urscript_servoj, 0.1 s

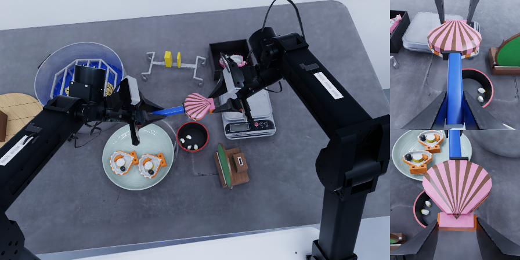R joints 10 124 108 -69 -48 -83, 404 -95 133, -8 74 -66, 99 11 0, 38. L joints -18 105 80 -29 50 49, 386 47 142, 11 -84 -54, -99 -14 1, 15. Camera 60 -22 763, 40 -2 -92, -10 -100 -2
servoj([0.1811, 2.1556, 1.8914, -1.2122, -0.8424, -1.4439]) # right
rq_move(145) # right
servoj([-0.3211, 1.8363, 1.3905, -0.5034, 0.8741, 0.8479]) # left
rq_move(212) # left

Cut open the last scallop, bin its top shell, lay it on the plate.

servoj([0.1826, 2.1610, 1.8997, -1.2239, -0.8562, -1.4556]) # right
rq_move(255) # right
servoj([-0.2992, 1.8292, 1.3844, -0.5240, 0.8993, 0.8832]) # left
rq_move(255) # left
